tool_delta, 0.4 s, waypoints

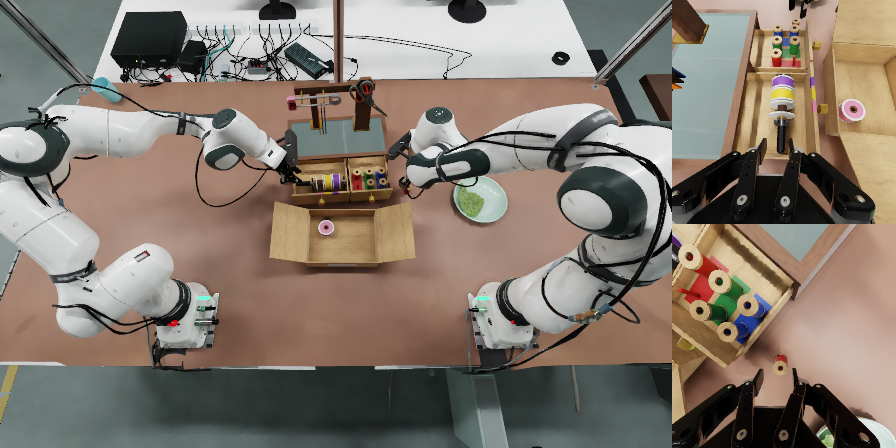R 261 958 538, 0 100 -1, 71 0 70, 50. L -150 926 553, 45 89 3, 7 0 -100, 38. Camera 1027, -1 93 37, 100 1 0

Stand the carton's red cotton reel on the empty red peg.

R499504526500500500499 L500500500500500500499
